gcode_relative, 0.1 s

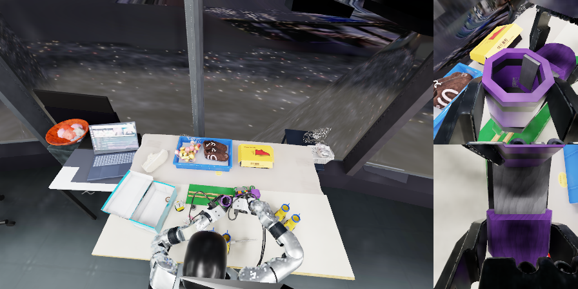R 358 -101 122, 43 55 -72, 88 -6 48, 51. L 335 -40 169, 79 -60 -13, -57 -64 -51, 50. Camera -85 -15 1019, 67 5 -74, 11 -99 3

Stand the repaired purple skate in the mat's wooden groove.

T1 G91 G1 X0.0 Y0.0 Z0.0 A0.0 B0.0 C0.0 S10.5
T2 G91 G1 X0.0 Y0.0 Z0.0 A0.0 B0.0 C0.0 S9.3
